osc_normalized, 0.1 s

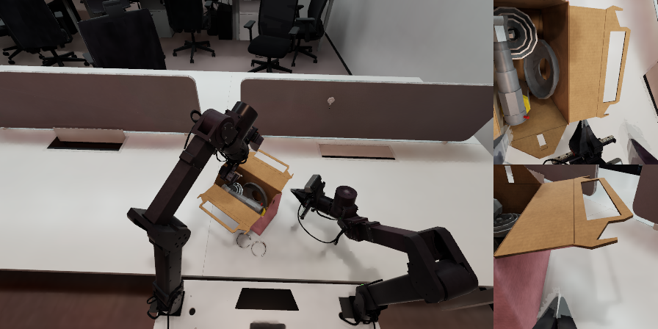R 345 -101 133, 58 78 -22, 80 -60 -1, 0. L 334 77 306, 37 -25 -90, 72 -53 44, 87. Camera -100 75 817, 64 0 -77, 2 -100 2

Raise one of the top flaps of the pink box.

[0.000, 0.000, 0.000, 0.000, 0.000, 0.000, 1.00, 0.001, 0.001, 0.002, 0.000, 0.000, 0.000, -1.00]
